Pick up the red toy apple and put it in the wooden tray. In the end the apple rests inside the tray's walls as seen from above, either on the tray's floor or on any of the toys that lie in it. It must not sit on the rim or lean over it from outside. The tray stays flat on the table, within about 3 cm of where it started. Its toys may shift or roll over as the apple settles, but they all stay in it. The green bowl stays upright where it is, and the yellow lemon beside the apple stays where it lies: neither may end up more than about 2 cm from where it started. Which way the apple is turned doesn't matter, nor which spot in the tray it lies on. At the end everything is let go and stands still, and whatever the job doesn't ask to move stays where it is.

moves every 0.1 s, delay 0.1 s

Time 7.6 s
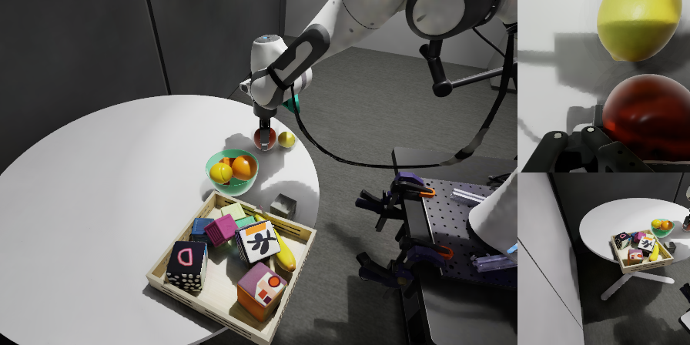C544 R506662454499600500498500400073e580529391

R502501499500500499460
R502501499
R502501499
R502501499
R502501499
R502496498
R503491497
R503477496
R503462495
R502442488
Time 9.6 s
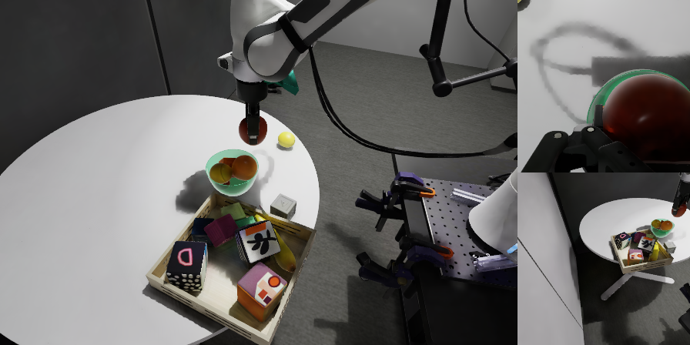C544 R497623410500600498505498400073e593501368

R487485417503499500490
R486488417503499500490
R484491417502499500490
R483495417502499500490
R482497418502499501490
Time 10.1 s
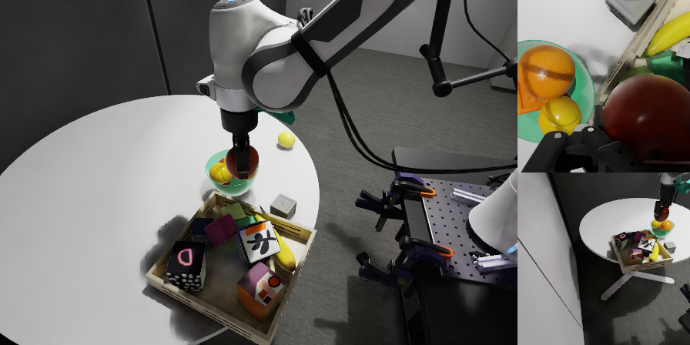C544 R491620375501600498510498401073e595498358

R480501420503499501490
R477504421503499501490
R474511425502499501490
R471518429
R472527444502501501490
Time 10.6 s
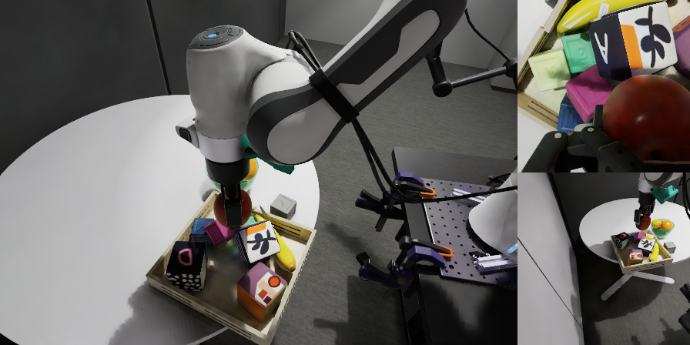C544 R488621342501600498515498401073e593499349

R473534457
R477536476502502501490
R479535490502502502490
R481525500502503503490
R482515504502503504490
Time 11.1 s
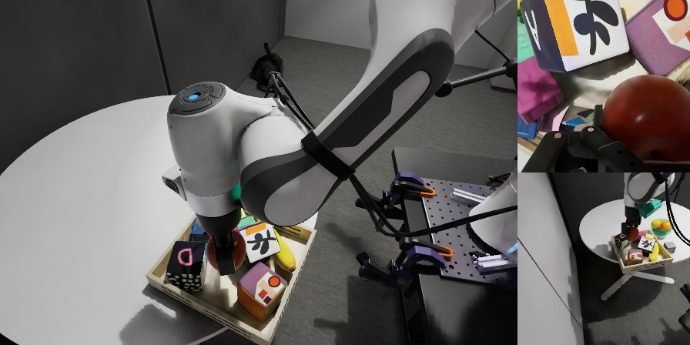C544 R486632327503600499517498401073e586506344

R483506504502503504490
R484501504502503504490
R484500504501503504490
R485500504501503504490
R485501504501502503490
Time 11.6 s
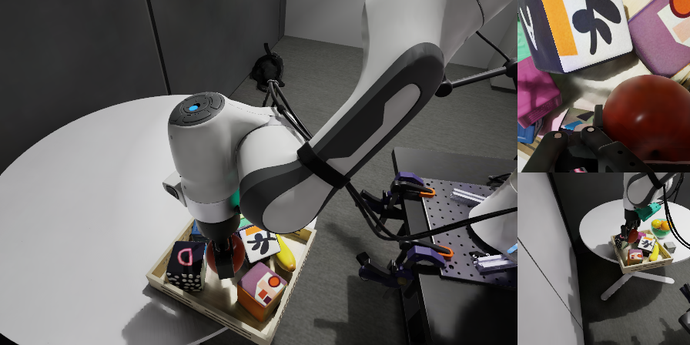C544 R485635327503600499517498401073e585508344

R485501503501502503490
R485501503501502503490
R486501503501502503490
R486501503501502503490
R486501503501502503490
R486501503501502503490
R486501503501502503490
R488502503501502503490
R491503502501502502490
R495503500
R497502499
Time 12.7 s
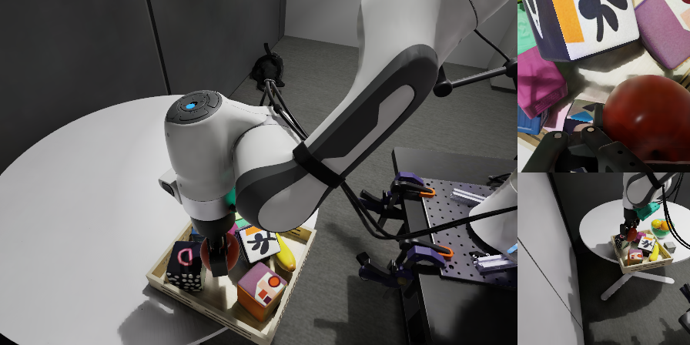C544 R482634328501600500515499401073e584509344

R498501499
R498500499
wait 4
R499505499
R498509499
R498520499
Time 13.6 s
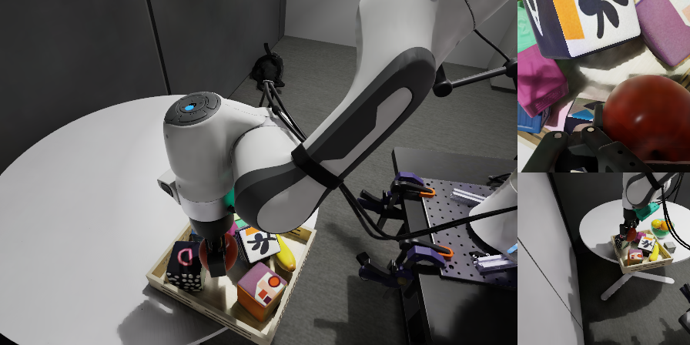C544 R481635329500600500515500401073e583509344

R498529499
R498536499
R498540499
R498540499
R498539499
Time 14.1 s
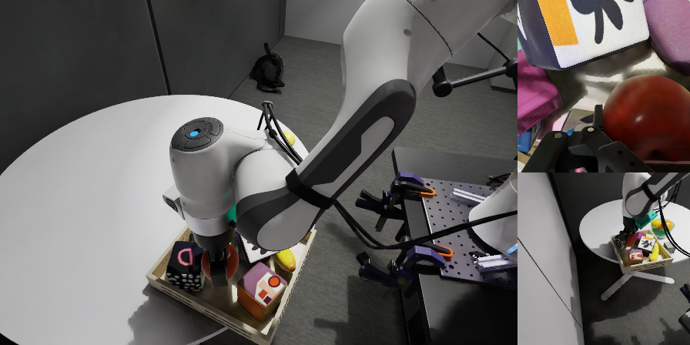C544 R481644329500600500515500401073e580514343

R498536499
R499533499
R499527499
R500522499
R500514499
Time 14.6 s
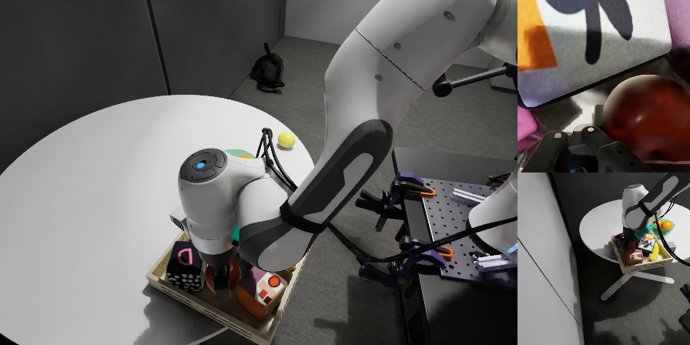C544 R482659329500600500515500401073e575522343

R501509500
R501503500
R502501500
R502501500
R503501500
R503501500
R503501500
R503501500
R503501500
R503501500
R503501500
R503501500
R503501500500500500517
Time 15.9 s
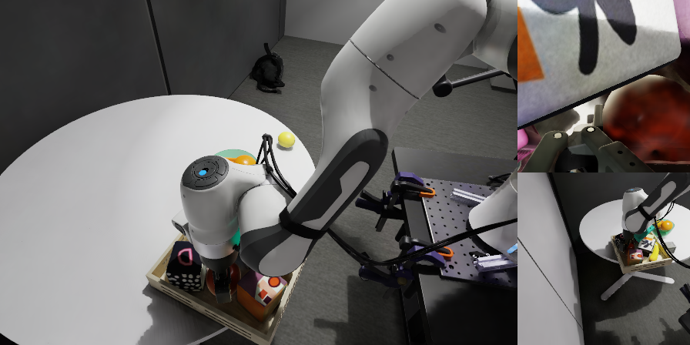C544 R482662328500600500515500401073e574523343

R503501500500500500517
R503501500500500500517
R502501500500500500511
R501499501
hold
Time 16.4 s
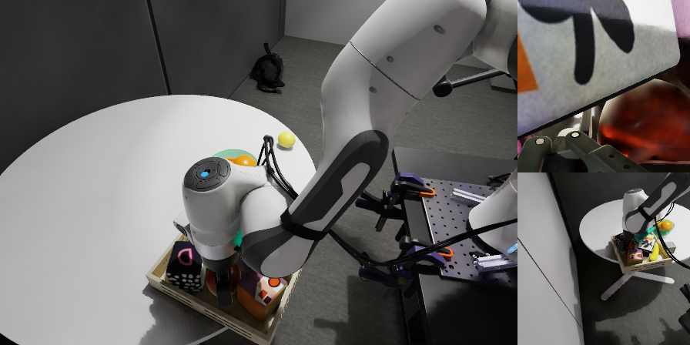C544 R482662328500600500515500401089e574523343

R500498501
R500498501
R500498501
R500498501
R500498501
R500498501
R502495501
R503492501
R504483502
R506475502
R507463502
R509453503
R511444503
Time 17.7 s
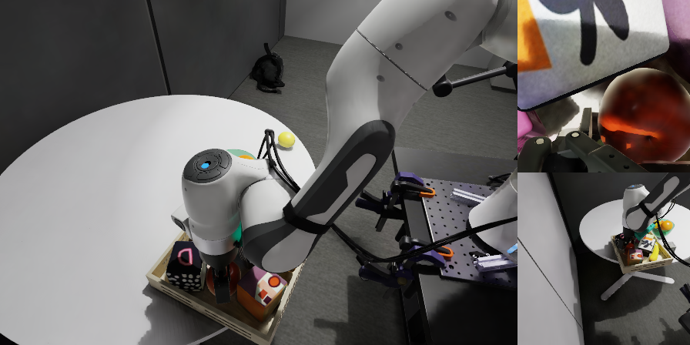C544 R481657328498600500515500401089e576520343

R512438503
R511439503501500497500
R510443503501500497500
R508457502500500497500
R507470502500500497500
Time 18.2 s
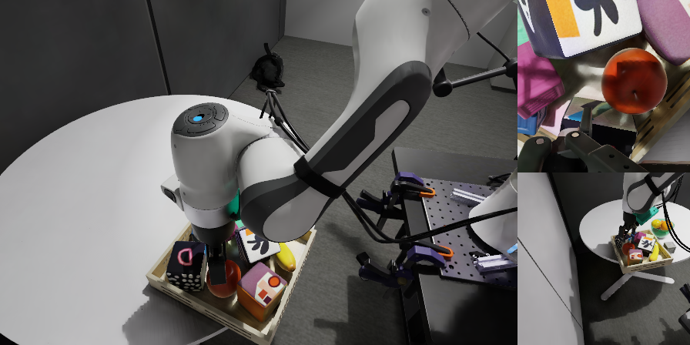C544 R481636328497600500515500401089e583510344

R507484502500500497500
R507493501500500497500
R507497501500500497500
R507498501500500497500
R507497501500500497500
R507497501500500497500
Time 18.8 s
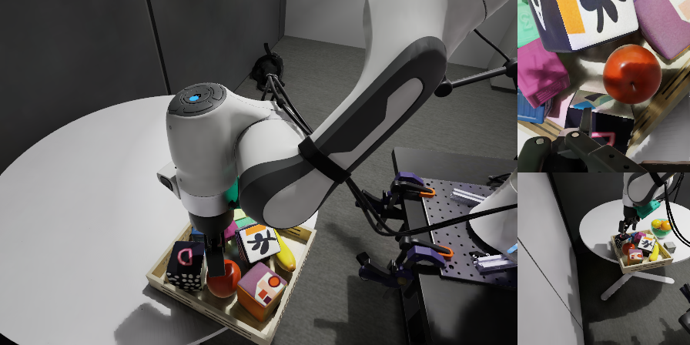C544 R481631328498600500515500401089e585507344

R505497500
R504496500
R504496500
R503496500
R503496500
R503496500
R503496500
R503496500
R503496500
